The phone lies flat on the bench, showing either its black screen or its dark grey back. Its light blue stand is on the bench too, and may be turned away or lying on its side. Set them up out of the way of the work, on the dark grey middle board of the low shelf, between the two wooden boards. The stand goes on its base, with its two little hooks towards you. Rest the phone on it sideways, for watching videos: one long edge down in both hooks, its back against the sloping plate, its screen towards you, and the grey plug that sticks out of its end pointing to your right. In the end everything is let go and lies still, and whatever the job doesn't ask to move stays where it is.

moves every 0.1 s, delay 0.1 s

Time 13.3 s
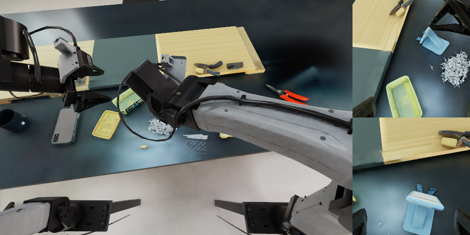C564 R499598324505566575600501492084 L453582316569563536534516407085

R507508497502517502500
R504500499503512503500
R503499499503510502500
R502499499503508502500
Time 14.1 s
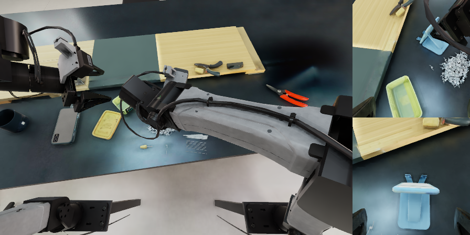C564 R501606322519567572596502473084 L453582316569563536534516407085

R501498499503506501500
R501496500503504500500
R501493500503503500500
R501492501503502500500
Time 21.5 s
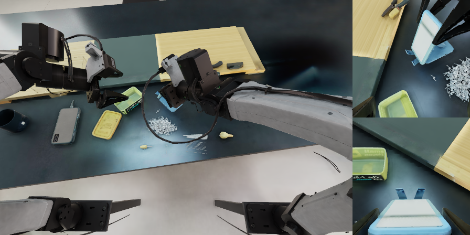C564 R492604330444562554570502571059 L462592324574561529529511405085

R472460497511467511490
R473465496511467509490
R475472493509467508490
R477475490508467507490
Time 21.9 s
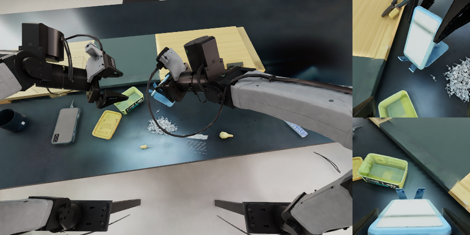C564 R488599331427556540549501587059 L462592324574561529529511405085

R478475489507467507490
R479475489507467507490
R480475488507467506490
R482477486506467506490
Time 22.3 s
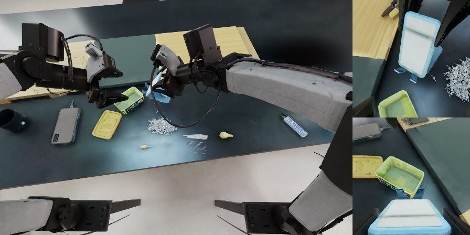C564 R483597332418553521523498597059 L462592324574561529529511405085

R484479485505469506490
R489482484503475506490
R491484483503476505490
R491483483502476505490
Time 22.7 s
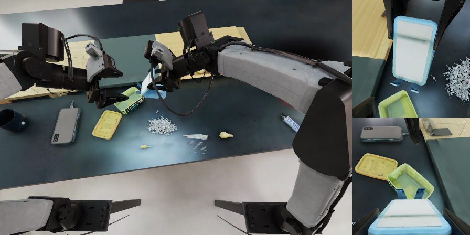C564 R479595331414552503499494600059 L462592324574561529529511405085

R491482486502478506490
R493483485501479506490
R495485484500480505490
R496485485499484505490
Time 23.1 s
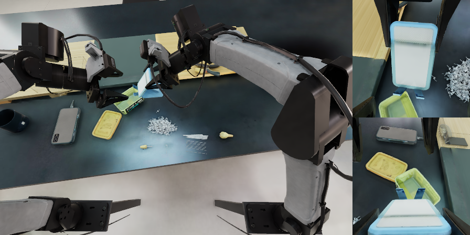C564 R476594331415551489482490598059 L462592324574561529529511405085

R498486485498489505490
R500487484497492505490
R499485488497494505490
R498484490498495506490
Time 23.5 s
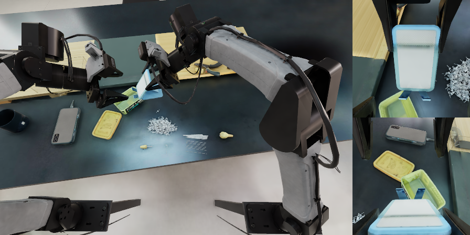C564 R476595330416552483474490596059 L462592324574561529529511405085

R497483492498496506490
R497485493499497506490
R498487495499498505490
R499489497500498503490
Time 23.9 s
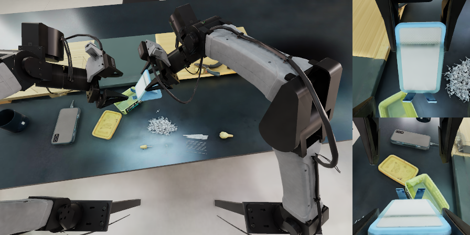C564 R475593328415549479471492595059 L462592324574561529529511405085

R499491499
R500493500
R500498500
hold
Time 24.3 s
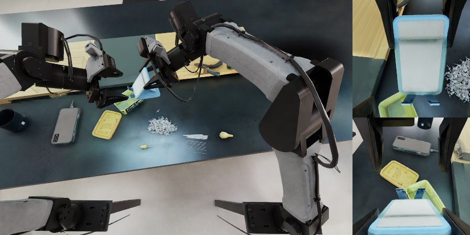C564 R475590327414547478470490595059 L462592324574561529529511405085

hold
L508506503
L516511506
L515511506
L514517508
L511522509497497501500
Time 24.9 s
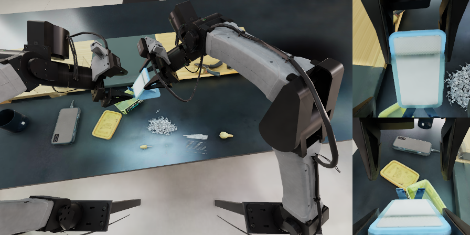C564 R475590327415547478470491595059 L466591324575560529527513405085

L511526508496497501500
L511527506496497501500
L508524506496497501500
L504521505497497501500
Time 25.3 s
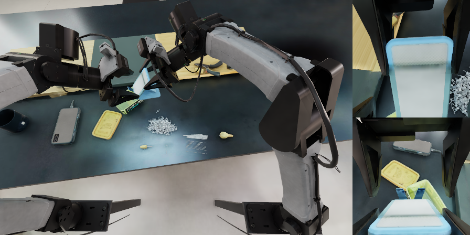C564 R475590327415547478470491595059 L470593326575559529527513405085

L504520505497497501500
L504521504497497501500
L506522504496498501500
L506523503496498502500
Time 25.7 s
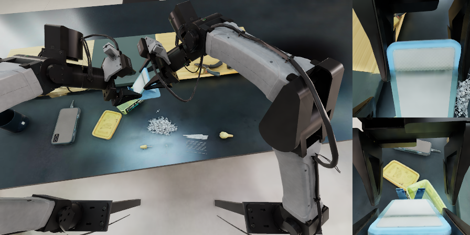C564 R475590327415547478470491595059 L471594327575559531528514405085

L504521503496498502500
L502519502497498502500
L500517502497498501500
L499517501496498501500
